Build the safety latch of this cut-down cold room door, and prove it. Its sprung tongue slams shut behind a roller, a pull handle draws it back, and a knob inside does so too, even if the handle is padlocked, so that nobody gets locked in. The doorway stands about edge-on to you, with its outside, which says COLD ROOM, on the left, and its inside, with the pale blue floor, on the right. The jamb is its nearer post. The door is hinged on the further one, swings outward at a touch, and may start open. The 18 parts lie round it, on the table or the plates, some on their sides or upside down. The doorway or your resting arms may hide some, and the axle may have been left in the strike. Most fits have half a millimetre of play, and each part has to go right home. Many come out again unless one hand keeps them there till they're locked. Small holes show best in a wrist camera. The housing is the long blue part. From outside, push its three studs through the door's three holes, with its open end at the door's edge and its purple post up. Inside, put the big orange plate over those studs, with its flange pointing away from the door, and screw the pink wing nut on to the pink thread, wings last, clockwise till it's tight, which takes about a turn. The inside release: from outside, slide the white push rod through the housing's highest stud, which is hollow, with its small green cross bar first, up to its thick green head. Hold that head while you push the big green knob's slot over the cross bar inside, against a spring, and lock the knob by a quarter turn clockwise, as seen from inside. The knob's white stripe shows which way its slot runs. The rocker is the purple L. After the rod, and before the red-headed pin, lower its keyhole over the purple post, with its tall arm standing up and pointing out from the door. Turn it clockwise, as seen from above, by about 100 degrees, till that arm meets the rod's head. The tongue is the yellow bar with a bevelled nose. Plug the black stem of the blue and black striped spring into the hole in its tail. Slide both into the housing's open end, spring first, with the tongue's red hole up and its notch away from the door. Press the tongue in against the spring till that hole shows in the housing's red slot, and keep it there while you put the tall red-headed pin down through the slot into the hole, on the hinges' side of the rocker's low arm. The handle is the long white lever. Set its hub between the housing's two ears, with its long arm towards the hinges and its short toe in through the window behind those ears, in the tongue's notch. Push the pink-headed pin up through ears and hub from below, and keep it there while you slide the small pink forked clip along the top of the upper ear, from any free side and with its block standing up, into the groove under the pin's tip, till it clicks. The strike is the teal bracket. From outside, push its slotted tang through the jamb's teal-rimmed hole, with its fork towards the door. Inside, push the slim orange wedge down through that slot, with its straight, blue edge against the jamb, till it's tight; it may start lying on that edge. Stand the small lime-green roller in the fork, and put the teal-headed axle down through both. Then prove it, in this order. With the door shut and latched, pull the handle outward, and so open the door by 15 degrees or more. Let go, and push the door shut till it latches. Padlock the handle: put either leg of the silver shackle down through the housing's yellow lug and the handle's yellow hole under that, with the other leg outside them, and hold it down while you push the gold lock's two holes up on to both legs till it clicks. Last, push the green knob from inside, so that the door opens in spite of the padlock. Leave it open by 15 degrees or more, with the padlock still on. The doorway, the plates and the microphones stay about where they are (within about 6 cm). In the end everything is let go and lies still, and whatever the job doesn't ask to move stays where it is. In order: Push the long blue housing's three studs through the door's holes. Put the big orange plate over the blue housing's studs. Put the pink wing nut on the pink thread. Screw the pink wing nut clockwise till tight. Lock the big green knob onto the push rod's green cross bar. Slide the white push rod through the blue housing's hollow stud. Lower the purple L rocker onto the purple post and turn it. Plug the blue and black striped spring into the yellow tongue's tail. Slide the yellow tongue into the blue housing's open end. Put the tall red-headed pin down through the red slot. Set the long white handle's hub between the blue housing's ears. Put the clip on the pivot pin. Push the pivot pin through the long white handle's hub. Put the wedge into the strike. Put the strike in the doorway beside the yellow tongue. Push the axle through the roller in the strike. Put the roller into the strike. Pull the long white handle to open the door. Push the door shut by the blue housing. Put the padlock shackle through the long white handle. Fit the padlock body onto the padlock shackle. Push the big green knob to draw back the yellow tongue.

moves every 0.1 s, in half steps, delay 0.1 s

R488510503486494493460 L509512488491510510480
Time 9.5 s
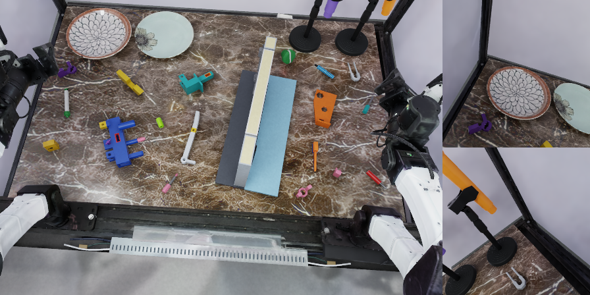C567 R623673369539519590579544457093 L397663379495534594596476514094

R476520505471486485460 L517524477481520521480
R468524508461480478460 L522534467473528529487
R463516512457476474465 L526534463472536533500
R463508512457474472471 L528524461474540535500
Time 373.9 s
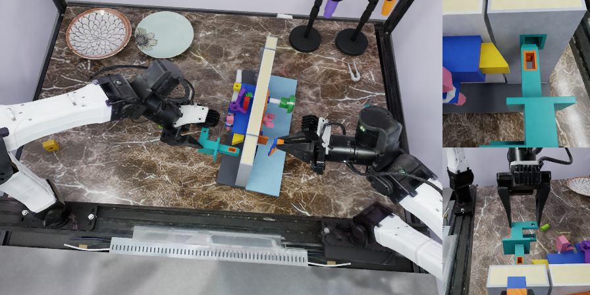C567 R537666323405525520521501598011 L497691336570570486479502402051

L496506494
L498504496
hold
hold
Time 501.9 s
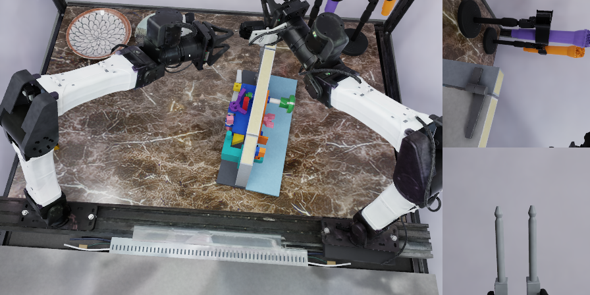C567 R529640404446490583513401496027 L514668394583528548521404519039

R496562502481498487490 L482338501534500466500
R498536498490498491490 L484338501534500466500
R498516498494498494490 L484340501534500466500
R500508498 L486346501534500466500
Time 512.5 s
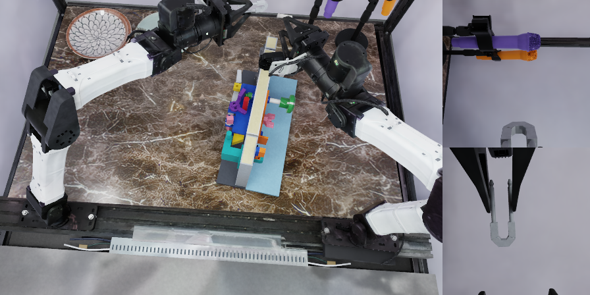C567 R540647388447500585507400504039 L524650402585507552505400504024

R498514500
R498510500
R498506500
R498504502
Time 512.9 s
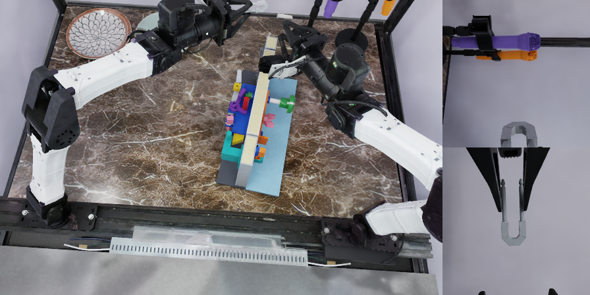C567 R540649388446501584507400506039 L524650402585507552505400504024

R498504502
hold
hold
hold
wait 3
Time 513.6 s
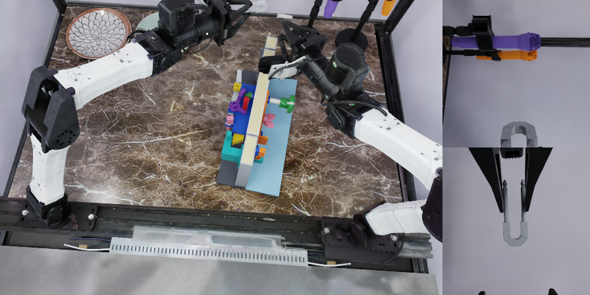C567 R540650388446502584506400506039 L524650402585507552505400504024

hold
hold
hold
R491492482498494508483 L487494473504506496490
R480488465497488516483 L475488445510514494490
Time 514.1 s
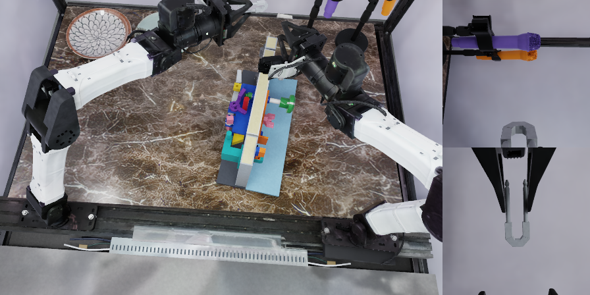C567 R540650388446502584506400506035 L524650402585507552505400504024

R471484449493482524490 L464478420516520491490
R474472451495484526500 L466442422519520485490
R469458439496480532500 L464406414527522479490
R469456433496478534500 L459402408531522478490
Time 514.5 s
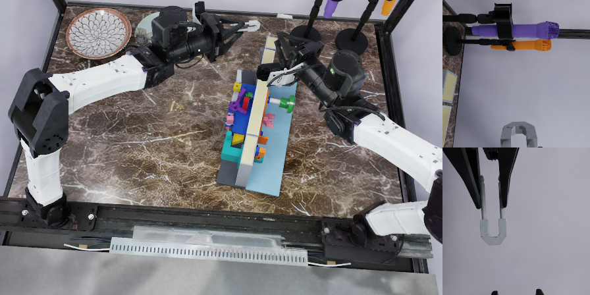C567 R538652384442502581511401511022 L520657395587508548506400505024

R466462424492474536500 L455424398531524482490
R473466439493480530500 L468440421525520487490
R473464441493480530500 L470444421525520487490
R473468441491480528500 L466448416525522487490
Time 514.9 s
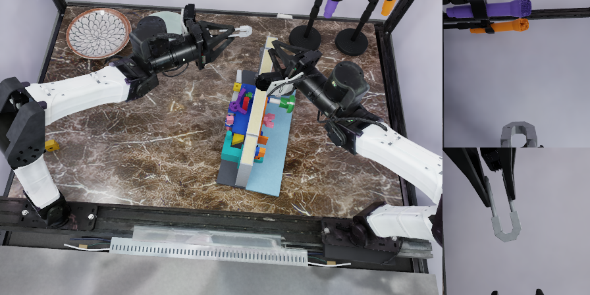C567 R534650376434497575522404515022 L514651384591498542500400497024

R471472433487476531500 L457458400527524489490
R477470445491480524500 L466452420523520489490
R479468447491480526500 L466444420527520487490
R477470445489478527500 L464450416527520487490
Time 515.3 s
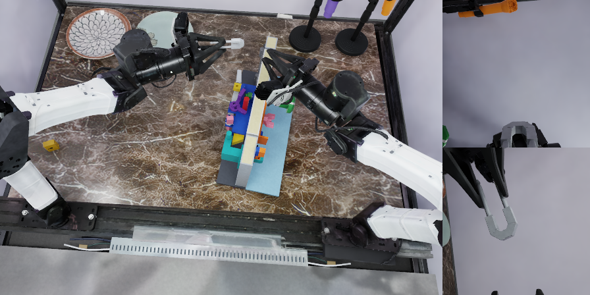C567 R530649369429494570529407522022 L509649374593492535495401490024

R471474433485474529500 L455464402527522489490
R468474427485472529500 L453462394529524489490
R470470427483472529500 L451456392531524486490
R475472431483472527500 L453458396529524487490
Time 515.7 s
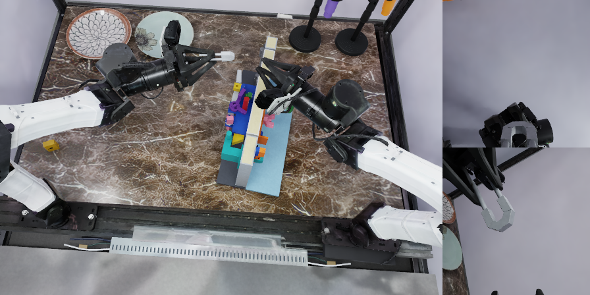C567 R526648361422490562536412530022 L503647362595486527490402483024

R475474433483472525500 L453464398529522489490
R475476433481472525500 L453468398529522489490
R473478433481472523500 L453474402528522491490
R473478433481470523500 L453476402528522491490
